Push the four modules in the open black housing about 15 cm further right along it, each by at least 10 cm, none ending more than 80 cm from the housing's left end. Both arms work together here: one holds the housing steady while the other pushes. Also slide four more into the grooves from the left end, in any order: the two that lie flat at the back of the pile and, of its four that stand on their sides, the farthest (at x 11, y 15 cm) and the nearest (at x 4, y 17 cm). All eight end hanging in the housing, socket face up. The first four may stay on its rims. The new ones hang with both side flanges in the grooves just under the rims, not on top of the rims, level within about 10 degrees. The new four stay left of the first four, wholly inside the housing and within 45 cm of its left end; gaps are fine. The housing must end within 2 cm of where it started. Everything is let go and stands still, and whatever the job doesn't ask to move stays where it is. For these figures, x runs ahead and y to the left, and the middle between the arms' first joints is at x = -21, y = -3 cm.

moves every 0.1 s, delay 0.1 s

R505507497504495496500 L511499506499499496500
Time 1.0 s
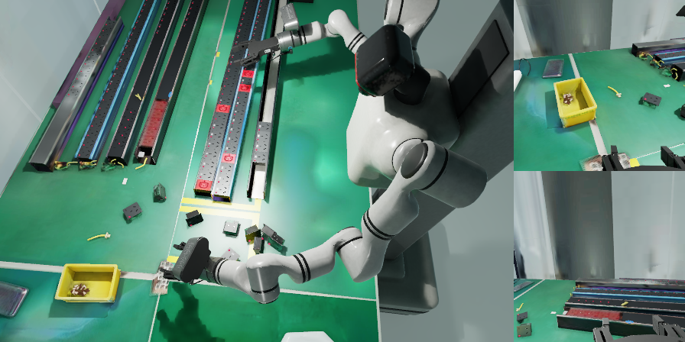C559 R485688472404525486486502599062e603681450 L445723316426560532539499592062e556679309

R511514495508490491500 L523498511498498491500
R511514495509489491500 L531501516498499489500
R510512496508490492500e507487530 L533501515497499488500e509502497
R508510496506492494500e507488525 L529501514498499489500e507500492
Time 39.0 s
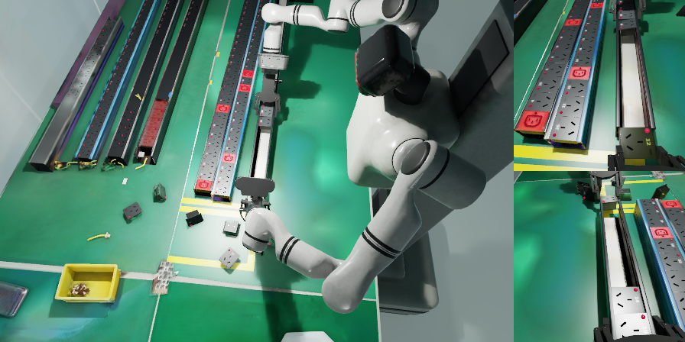C559 R512738451493582443401500512061e565659479 L502740367498580560600507494048e547663287

L500499503498503500490
L500498503498503502490
L500498504498503502490
L499498503498503501490
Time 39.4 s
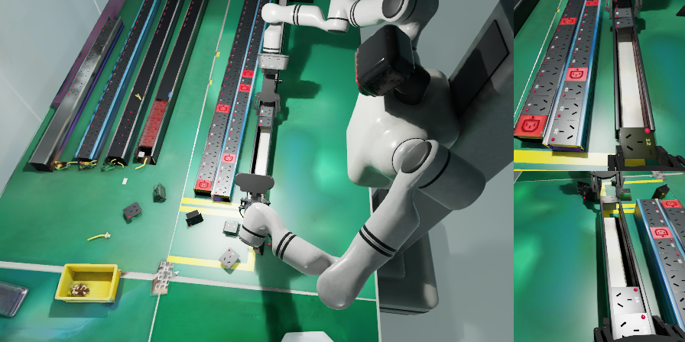C559 R512738451493582443401500512061e565659479 L502740367500581558599508490048e545662288

L499499502
hold
hold
hold
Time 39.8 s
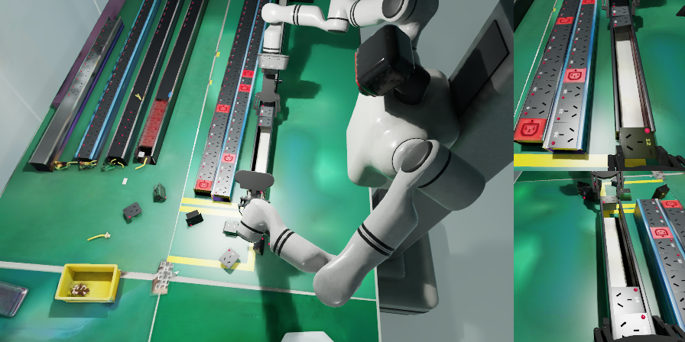C559 R512738451493582443401500512061e565659479 L502740368500582557599508488048e543661288

L500499504499501499508
L500498507
L500498507
L501499506
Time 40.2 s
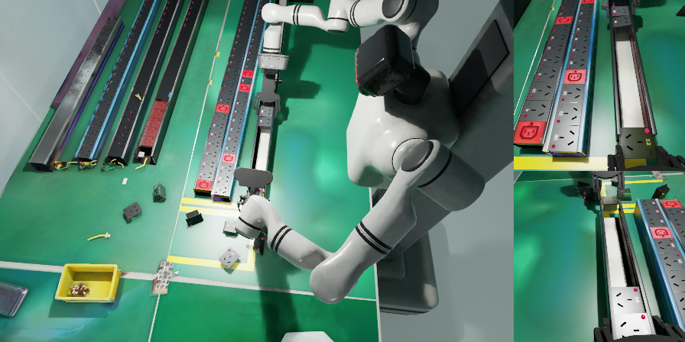C559 R512738451493582443401500512061e565659479 L502740369501583556599507487049e542661290

L502499508
L502499509
L501499507
L501499504
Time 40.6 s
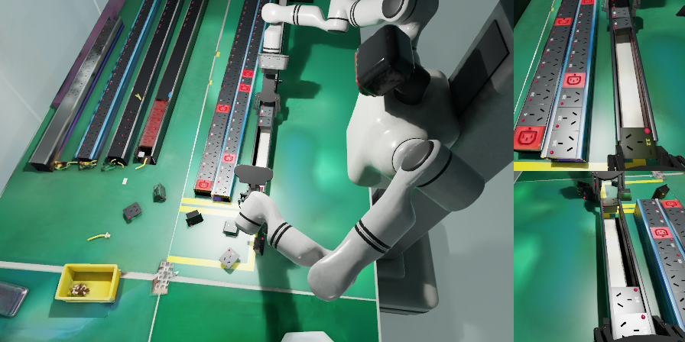C559 R512738451493582443401500512061e565659479 L502739371501583556599507487049e541661291

L500499503
L500499502
L500499502
L500499502
L500499502
L500499502
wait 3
L500499501500500500514
L500499501500500500511
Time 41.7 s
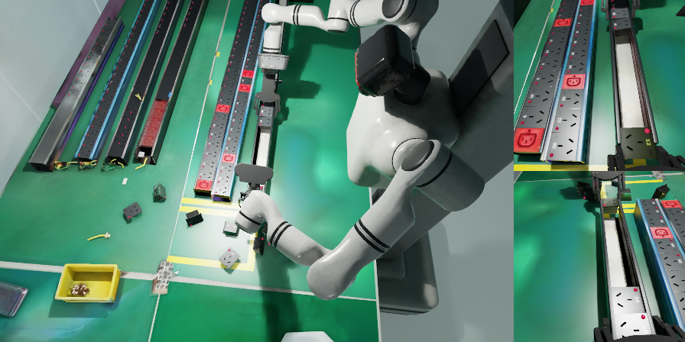C559 R512738451493582443401500512061e565659479 L502739372502583556599507487051e541661291

L500501498499500500506
L500502497
L500502497
L501501498
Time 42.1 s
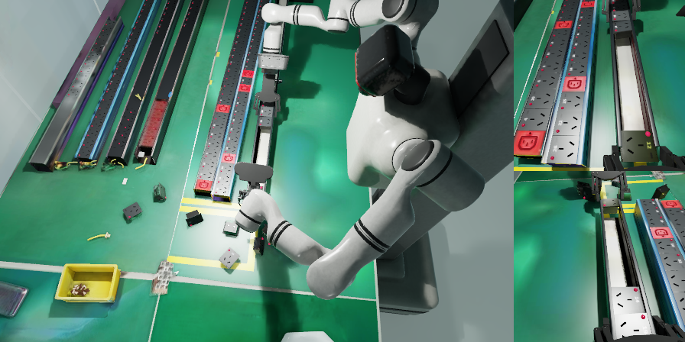C559 R512738451493582443401500512061e565659479 L502739373501583556599507487059e541661291

L499507488499499497500
L498512479499499494500
L498507485499499495500
L499500496
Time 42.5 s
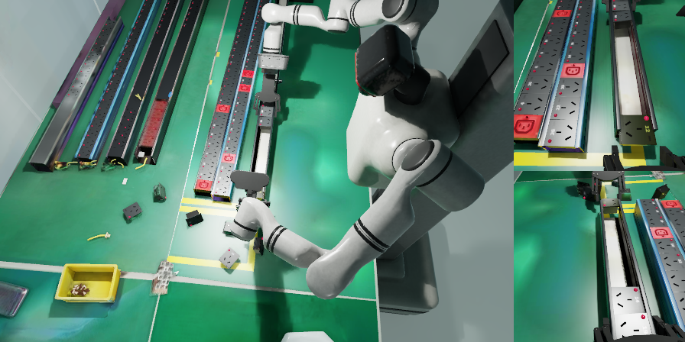C559 R512738451493582443401500512061e565659479 L502742367505583555599502487059e540661291

hold
L499500498500499500460
L499500499500499500460
L499500499500500500465
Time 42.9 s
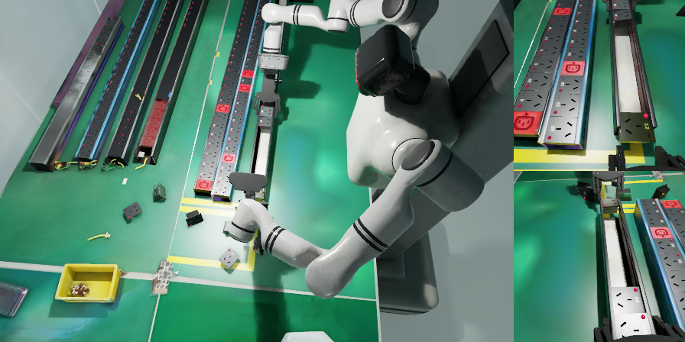C559 R512738451493582443401500512061e565659479 L502742367506583555599501488037e540661291

L499500500500500501484
L499499500500500500494
hold
hold
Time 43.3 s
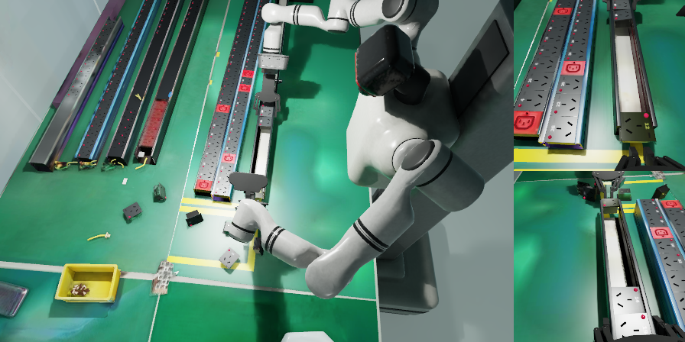C559 R512738451493582443401500512061e565659479 L502742366506583555599501488012e540661291

hold
L501500507
L502499513
L503499516
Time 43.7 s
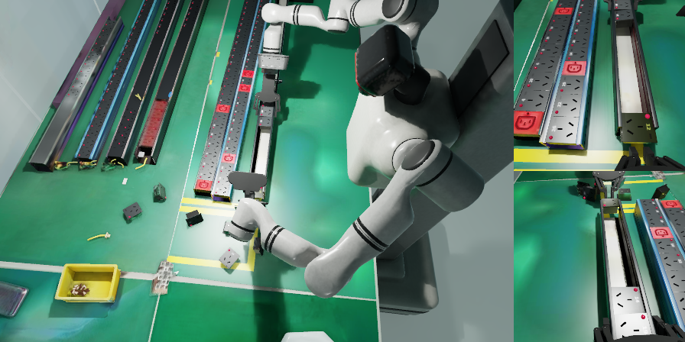C559 R512738451493582443401500512061e565659479 L502742368506583555599501488012e539661292

L502500514
L502500511
L501500507
L501500506
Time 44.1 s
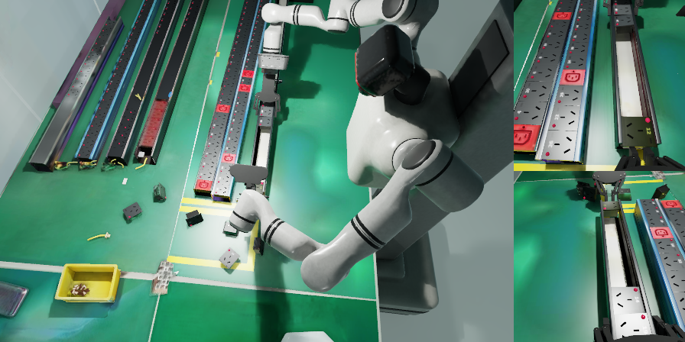C559 R512738451493582443401500512061e565659479 L502742372506583555599501488012e538661294

L501501507
L502501508
L502500508
L502500507
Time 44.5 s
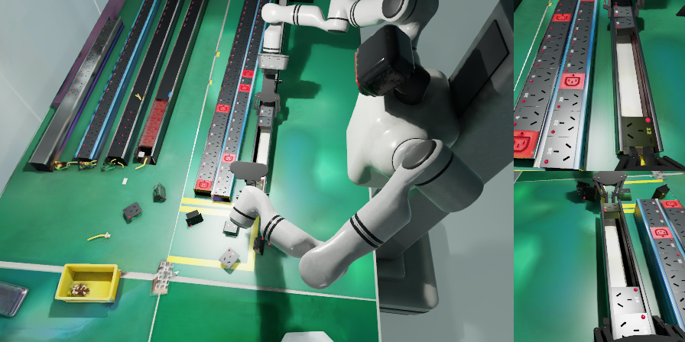C559 R512738451493582443401500512061e565659479 L503742375506583555599501488012e538662295

L501500504
hold
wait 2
L500496493499498500500
L499491485497496499500
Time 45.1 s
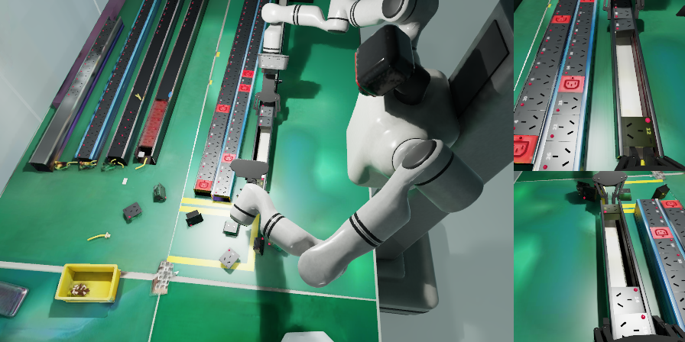C559 R512738451493582443401500512061e565659479 L503741376506583555599501488012e537661296

L498487480492491497500
L497483484489488496500
L501487483489489498520
L505493479489488498520
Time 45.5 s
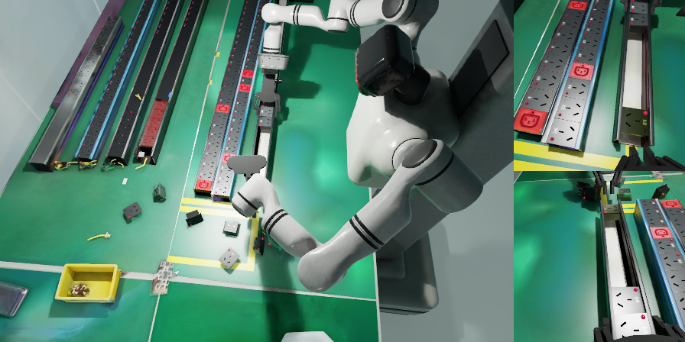C559 R512738451493582443401500512061e565659479 L503735370503589546600495503015e536657292

L509500476488487498513
L509503477488487498500
L510503479489487499500
L509503479490486500500
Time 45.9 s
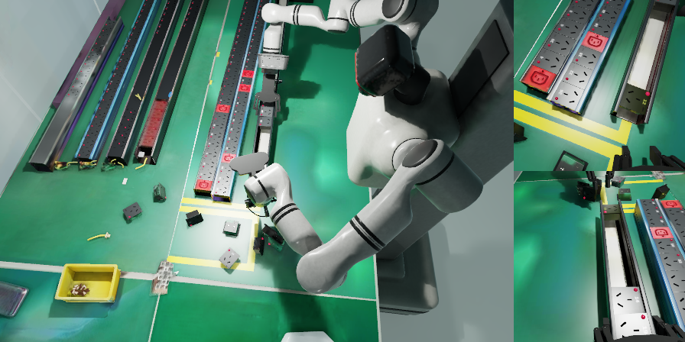C559 R512738451493582443401500512061e565659479 L507735362498595531597494525031e535655290

L510503479490486500500
L511504478489486500500
L511503480490487500500
L511503482491487501500
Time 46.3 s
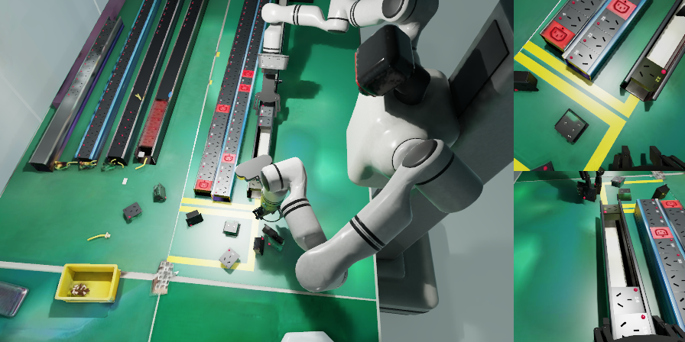C559 R512738451493582443401500512061e565659479 L511736353493599515588499547031e535655291

L511503481491486502500
L512503481491486502500
L507502489494492501500
L506502492495494501500
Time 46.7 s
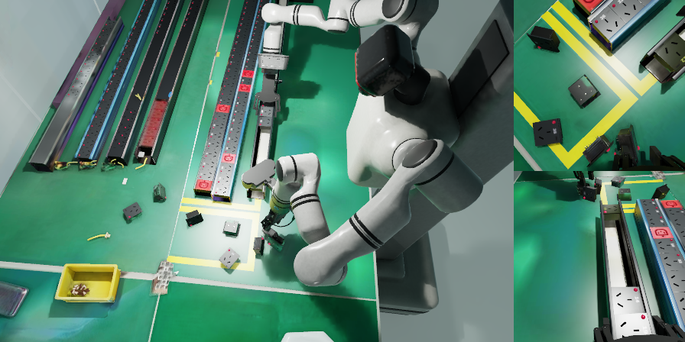C559 R512738451493582443401500512061e565659479 L515737345489599501577508563031e536658294

L507502489494491502500
L508502489495492502500
L504501494497496501500
L504501494498496500500
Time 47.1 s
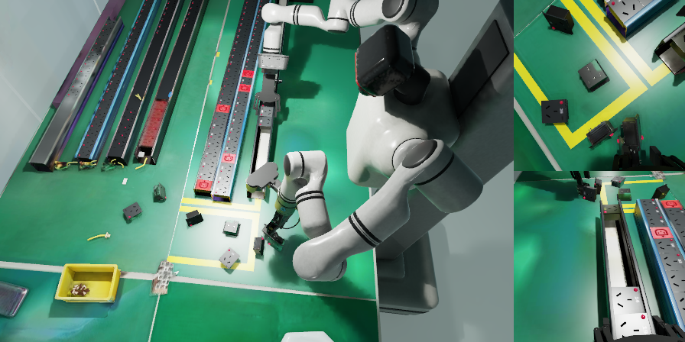C559 R512738451493582443401500512061e565659479 L518738341487599493570514570031e536660296

L504501494497495501500
L505501493497495501500
L504501495497495501500
L504502493497495502500
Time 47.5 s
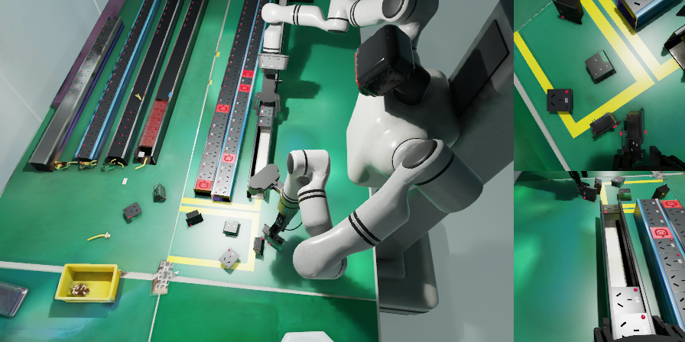C559 R512738451493582443401500512061e565659479 L519738339486598488564518575031e536661297

L504501494497496502500e499500503
L503501496e497498501
hold
hold
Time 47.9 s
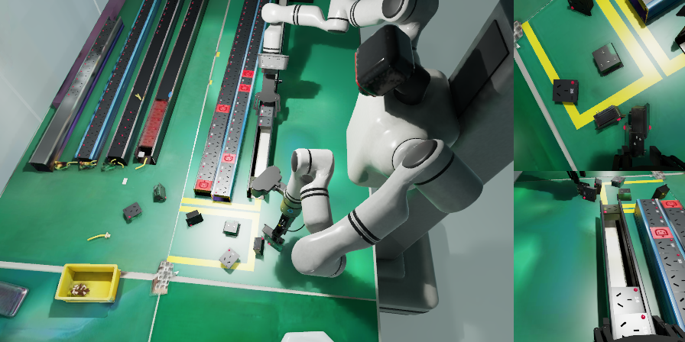C559 R512738451493582443401500512061e565659479 L520739337485598485560522577031e536662298

hold
L500505500
L500510499
L501509499
L501507500
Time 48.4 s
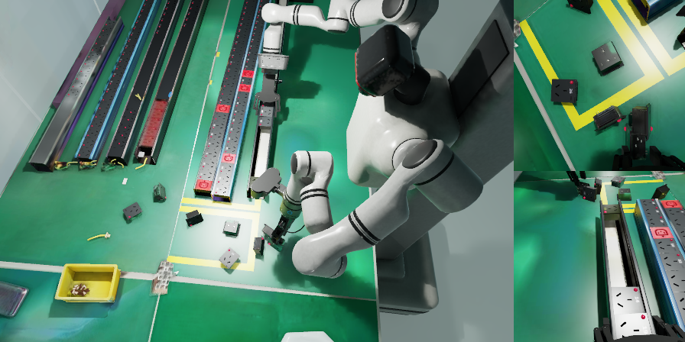C559 R512738451493582443401500512061e565659479 L520741337485598484560522577031e537662298

L499507500
L499507499
L500507499
L500508499
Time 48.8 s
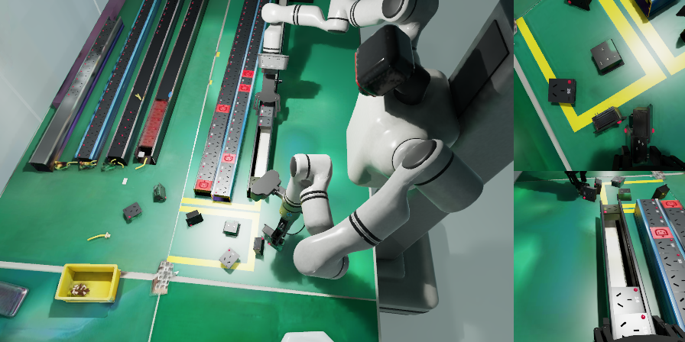C559 R512738451493582443401500512061e565659479 L520743336485598484560522577031e538663298

L499507499
L500504499500500500469
L500502500500500500469
L500501500500500499479
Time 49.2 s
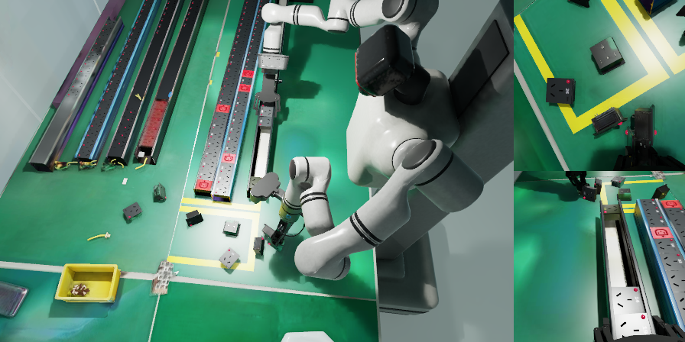C559 R512738451493582443401500512061e565659479 L520745336485598484560522577021e538663297

L500501500500500499479
L501501500500500500479
hold
hold
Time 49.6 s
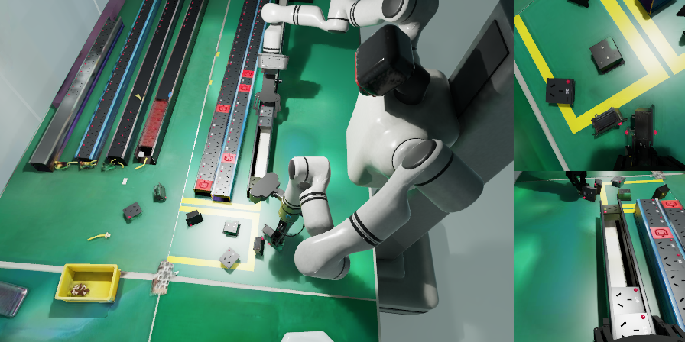C559 R512738451493582443401500512061e565659479 L520745336485598484560522577021e538663297

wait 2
L500494498
L500487496
L501478494500499500490
L504473494
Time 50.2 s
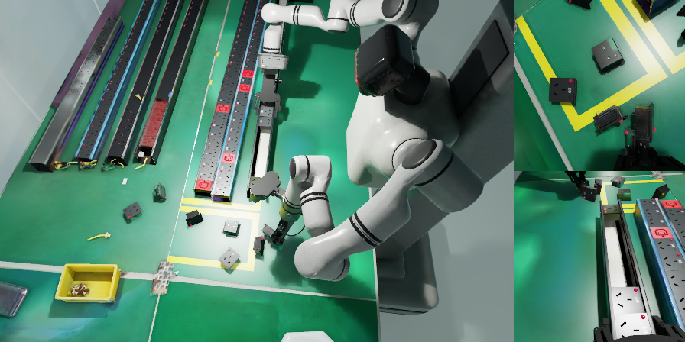C559 R512738451493582443401500512061e565659479 L520742335485598485560521577021e538662297

L510487493500491499490
L515503492500484499490
L512506496500490499490
L510507497499492499490e501502501
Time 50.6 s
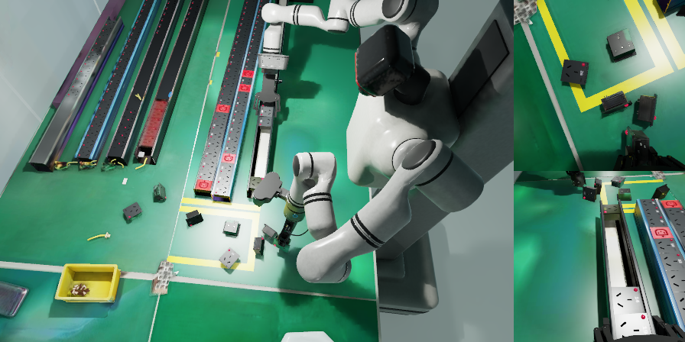C559 R512738451493582443401500512061e565659479 L524738333488598484549520585021e539662296

L510508497499489499490e501502501
L510507498500490499490
L507505499500494499490
L504505498
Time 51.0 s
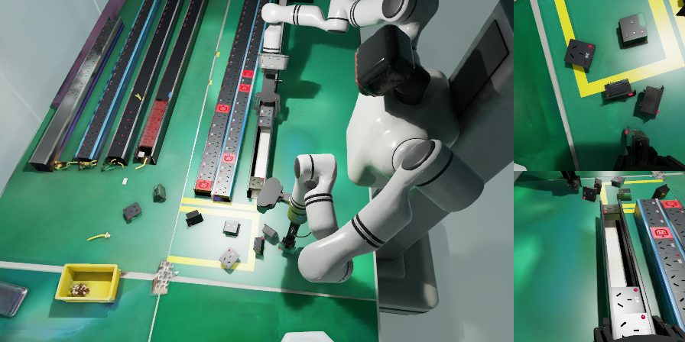C559 R512738451493582443401500512061e565659479 L528741332492598482538520590021e540664296

L502506499500499500490
L502506499
L502507500
L501507500
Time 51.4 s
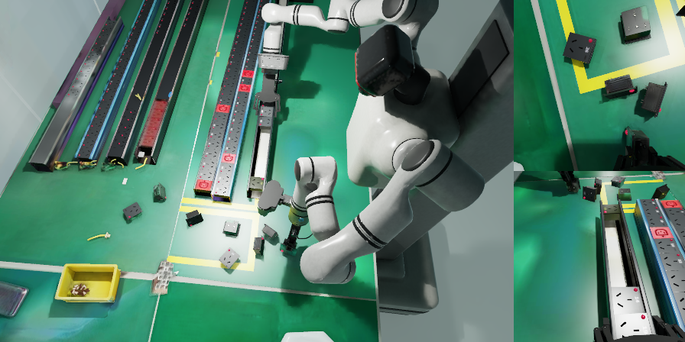C559 R512738451493582443401500512061e565659479 L529743331492598481536520591021e541665296

L500507500
L500504500
hold
hold
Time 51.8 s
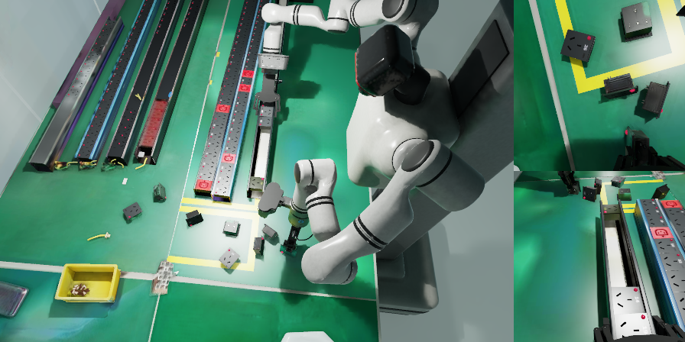C559 R512738451493582443401500512061e565659479 L529745331492598481536520591021e542665296

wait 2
L500500500500499500514
L500500499500499500511
L500500499500499500509
hold
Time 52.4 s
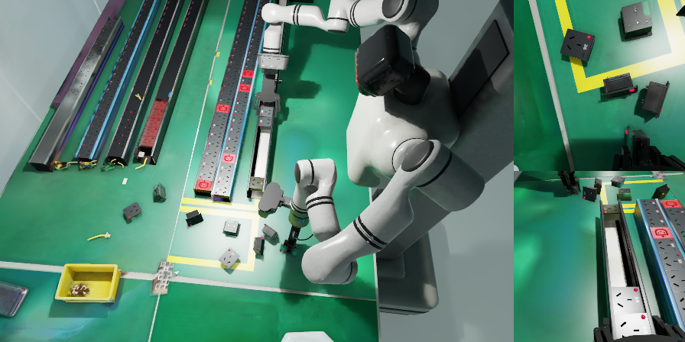C559 R512738451493582443401500512061e565659479 L529745332492598482536520591031e542665296

hold
hold
L500488501500500500530
L500477502500500500530
L500484501504494499519
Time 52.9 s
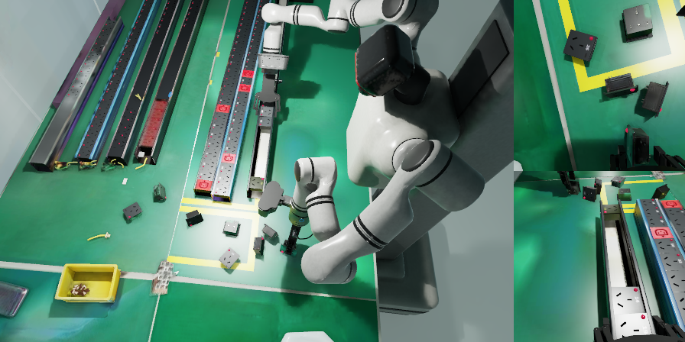C559 R512738451493582443401500512061e565659479 L529742332493598482535520592050e542665295

L499495499509487499500
L500499496510484498500
L501500496509484497500e514492476
L501500496509484497500e514492478
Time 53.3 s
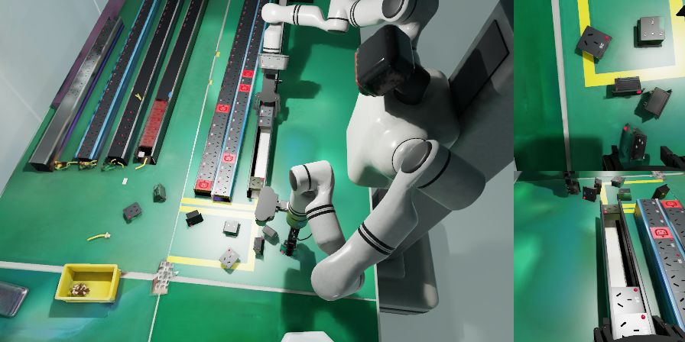C559 R512738451493582443401500512061e565659479 L528739332497600493518508598061e545663289

L499500496509484497500
L500501496509483495500
L501501497509484495500
L501501496509484495500
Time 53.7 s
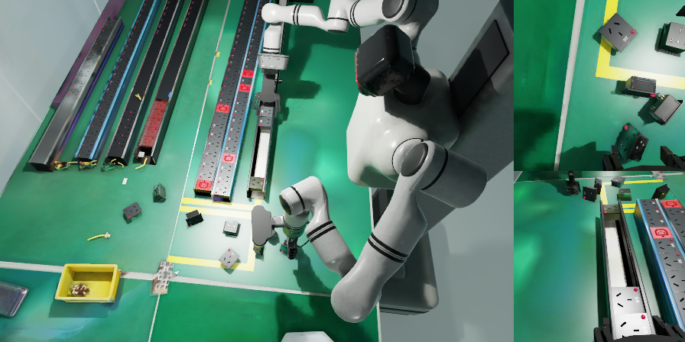C559 R512738451493582443401500512061e565659479 L528739331502600506494494600061e552661282

L501501497509484494500
L500500497508484493500
L500500498508485493500
L500500498508485493500
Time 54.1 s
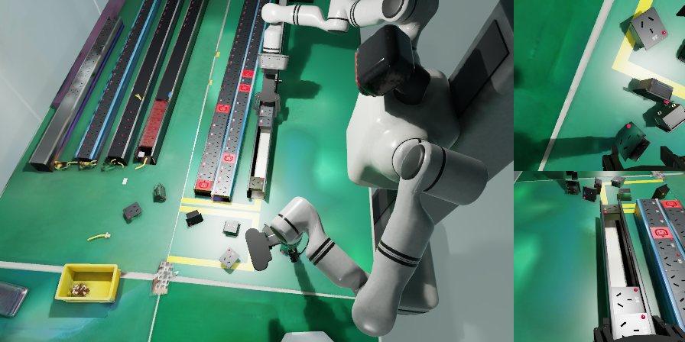C559 R512738451493582443401500512061e565659479 L527739330508598520469483594061e558661278

L501500498508484492500
L500500499508485491500
L500500499508485491500
L499500499508485491500
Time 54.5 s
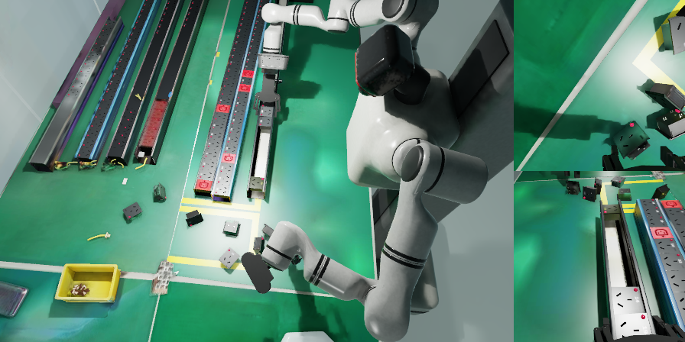C559 R512738451493582443401500512061e565659479 L527739329513593533447479582061e561661276

L499500499507485490500
L499499500507486490500
L499499501507487490500
L499499501507487489500
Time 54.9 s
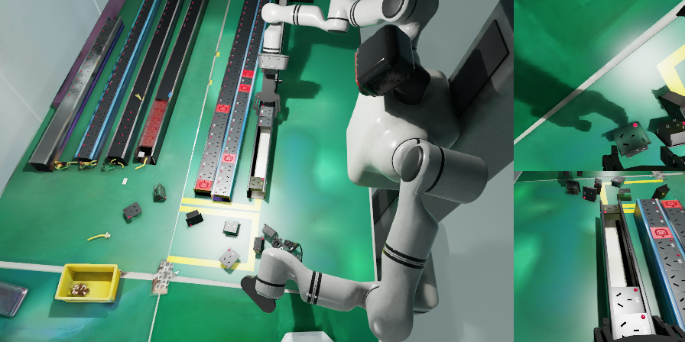C559 R512738451493582443401500512061e565659479 L526739327518587545427481566061e561661277

L499498502507487488500
L498498501507487488500
L498498501507488488500
L498498501506488487500
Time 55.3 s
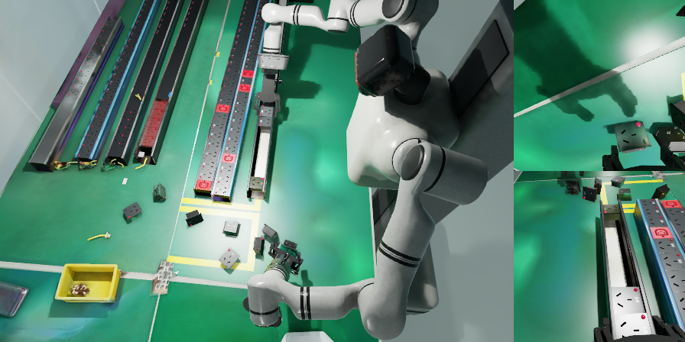C559 R512738451493582443401500512061e565659479 L526739326523579557413490548061e558661278

L497498502506488487500
L497498503504494493500
L498499503
L499499503
